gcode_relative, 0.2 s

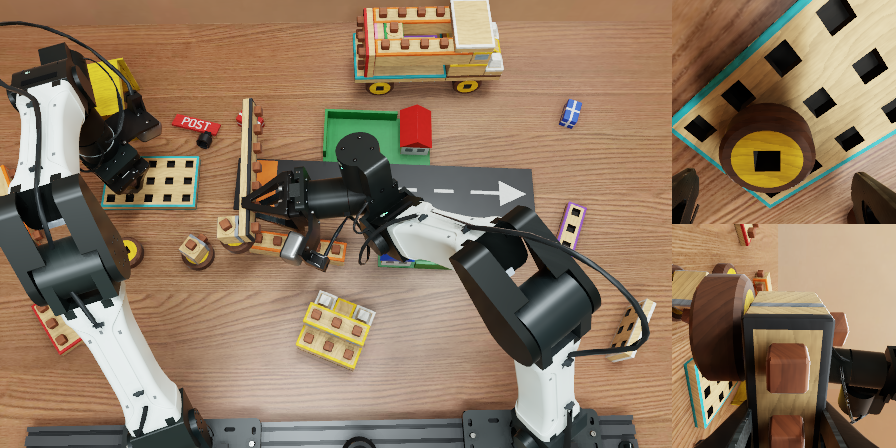R 325 151 141, -1 98 -18, 0 18 98, 31. L 423 383 58, -2 -1 -100, -67 -74 1, 78. Camera 18 44 908, 34 -2 -94, -3 -100 1

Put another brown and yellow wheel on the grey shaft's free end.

T1 G91 G1 X0.0 Y0.0 Z0.0 A0.0 B0.0 C0.0 S17.7
T2 G91 G1 X-2.6 Y-1.2 Z-6.8 A0.3 B-0.1 C0.0 S77.4
